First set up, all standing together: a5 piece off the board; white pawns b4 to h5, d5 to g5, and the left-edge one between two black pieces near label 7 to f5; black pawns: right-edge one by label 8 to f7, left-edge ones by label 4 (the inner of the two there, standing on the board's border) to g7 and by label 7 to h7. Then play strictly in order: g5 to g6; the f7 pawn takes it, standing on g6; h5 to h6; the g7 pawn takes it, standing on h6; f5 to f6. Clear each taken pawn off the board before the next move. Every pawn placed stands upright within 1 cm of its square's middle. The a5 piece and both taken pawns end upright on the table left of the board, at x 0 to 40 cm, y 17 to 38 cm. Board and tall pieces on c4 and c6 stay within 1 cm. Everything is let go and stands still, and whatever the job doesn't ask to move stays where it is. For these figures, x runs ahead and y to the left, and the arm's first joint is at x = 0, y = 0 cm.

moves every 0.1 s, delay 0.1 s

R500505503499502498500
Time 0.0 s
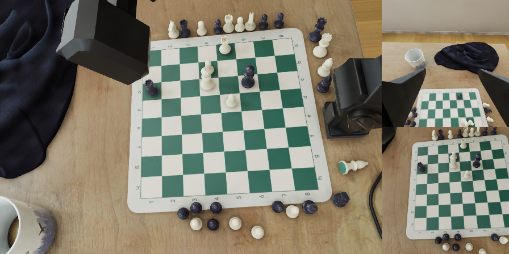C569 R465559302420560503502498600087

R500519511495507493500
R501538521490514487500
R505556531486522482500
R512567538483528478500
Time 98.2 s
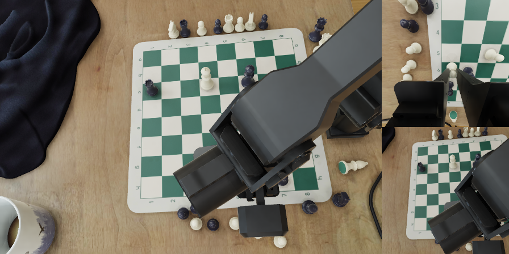C569 R513631275500600501497499600009

R505501500
R503501500
R502502500
R503502500
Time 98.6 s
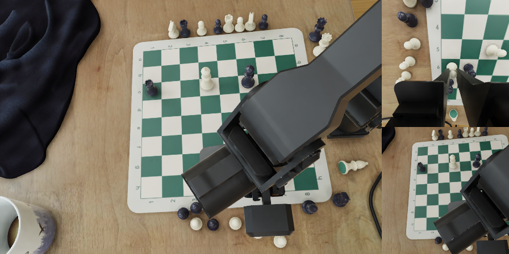C569 R515632275500600501497499600009

R503503500
R503503499
R503503500
R502503499
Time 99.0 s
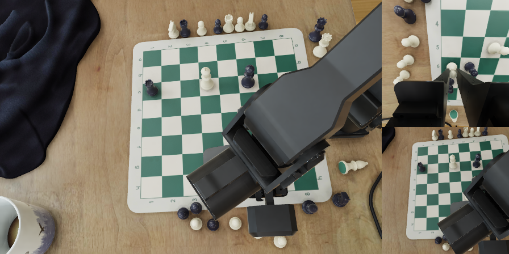C569 R516633275500600501497499600009

R501504500
R500504500
R501505500
R501504500
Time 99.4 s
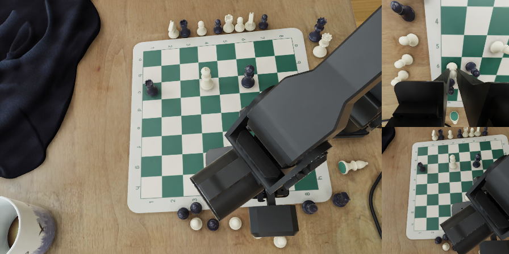C569 R517634275500600501498499600009

R500502500
hold
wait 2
R500500499500500499517
R500499500500500499517
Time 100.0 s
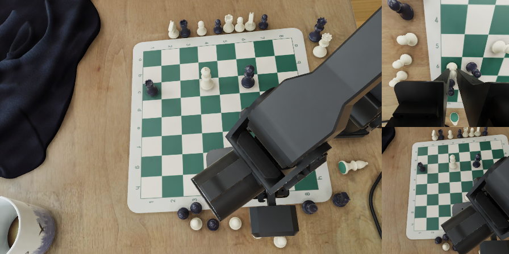C569 R517635275500600501497499600009

R500493500500500500515
R501488500
R500485500
R500486500
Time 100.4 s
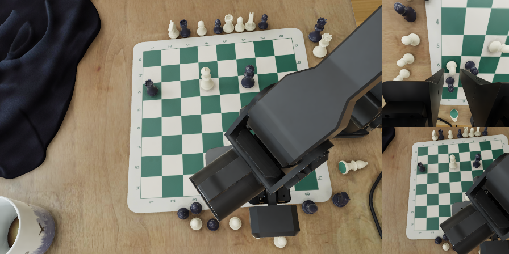C569 R517632275500600501497499600025

R500492500
R500497500
hold
hold
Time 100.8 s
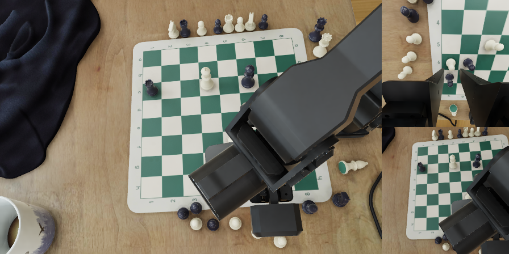C569 R517630275500600501497499600025

R500502500
R500504500
R500505501
R500505500
R500505500
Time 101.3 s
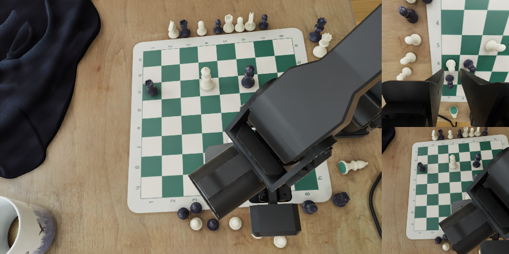C569 R516631275500600501498499600025

R500505500
R500505500
R500505500
R500505500
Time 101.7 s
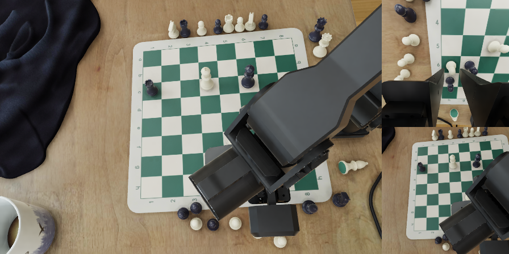C569 R516633275500600501498499600025

R501505500
R500504501
R500504501
R500502500
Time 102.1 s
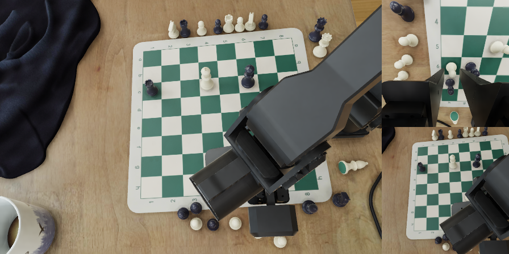C569 R516634275500600501498499600025

hold
hold
hold
R500500500500500500475
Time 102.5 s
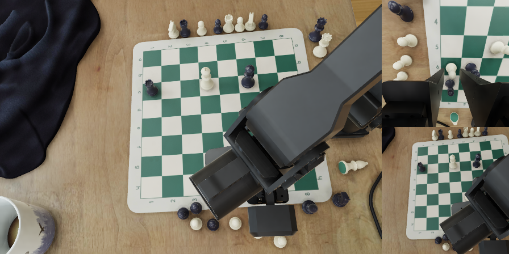C569 R516635275500600501498499600025

R500500500500500500475
R500500500500500500489
R500500500500500500492
R500500500500500500492
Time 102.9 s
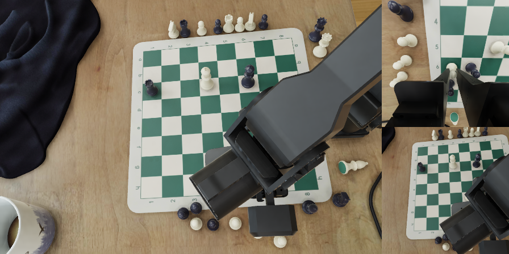C569 R516635275500600501498499600009

R500500500500500500492
R500494500
R500488500
R500485500
R500485501
R499487500
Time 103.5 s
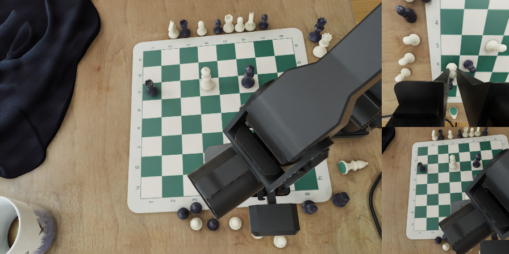C569 R516631275500600501498499600009

R500494500
hold
hold
hold
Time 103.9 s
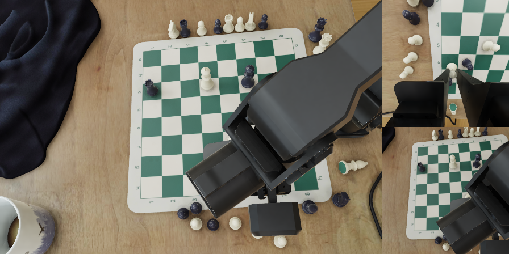C569 R516628275500600501498499600009

R497498495
R490494480
R482491460
R479492445
R483495440
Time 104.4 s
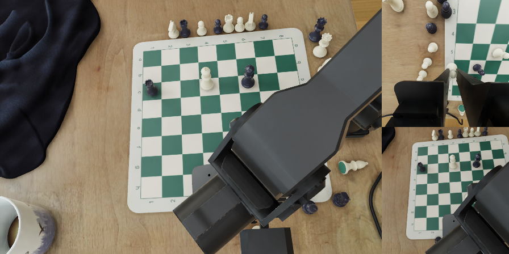C569 R511626265500600501497499600009

R489498445499500500492
R495500463
R498501484
R499501497
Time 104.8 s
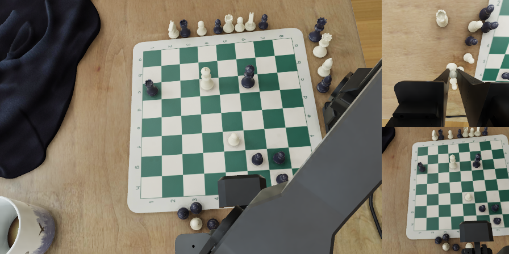C569 R507626247500600501497499600009

hold
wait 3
R500504499
R500507499
R501510500
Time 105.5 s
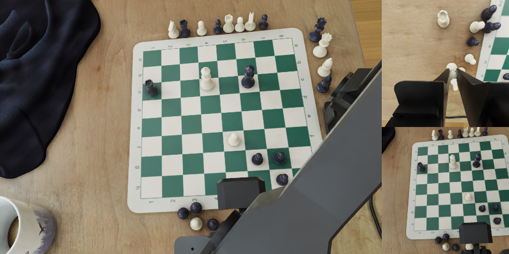C569 R507627246500600501497499600009

R501509500
R500508500
R500506500
R500506499
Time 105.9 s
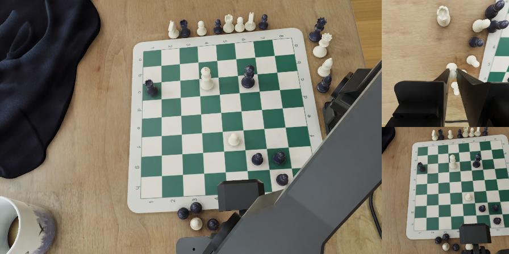C569 R507630246500600501497499600009

R501506500
R500505500
R500505500
R500505500
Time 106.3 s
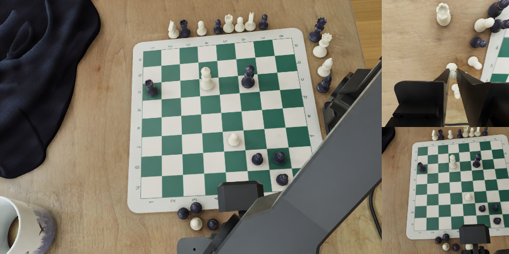C569 R507632246500600501497499600009

R501505500
R500505500
R500505500
R500505500
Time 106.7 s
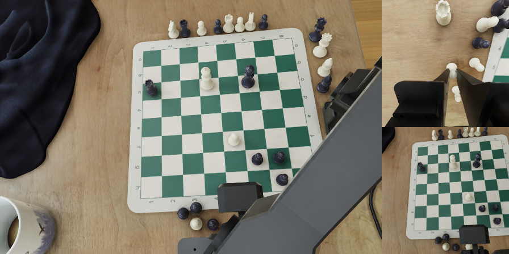C569 R507634246500600501497499600009

R500505500
R500505499
R500504500
R501502500
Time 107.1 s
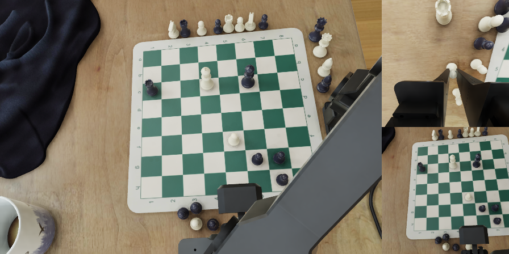C569 R507636246500600501497499600009

hold
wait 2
R500500500500500499517
R500500500500500499517
R500494500500500500515
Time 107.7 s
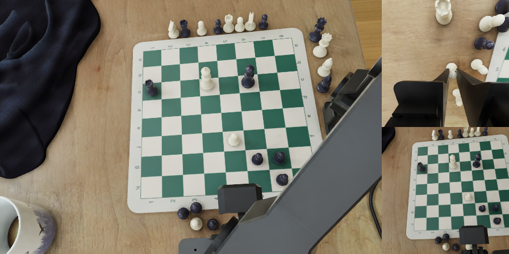C569 R507636246501600501497499600028

R500488500
R499484500
R499486500
R499492500
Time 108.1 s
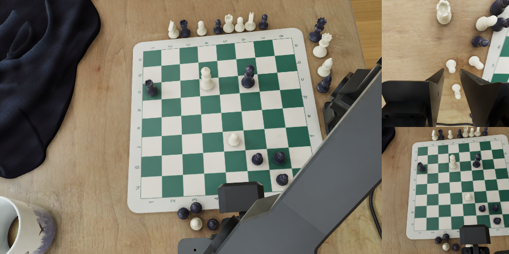C569 R507631246501600501497499600025

R499497499
hold
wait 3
R501498505
R503495520
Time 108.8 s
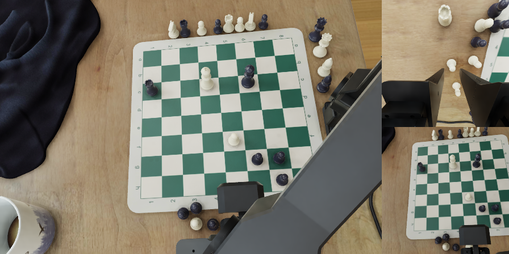C569 R507630246501600501497499600025

R508492539
R514491552
R521493559
R527499560
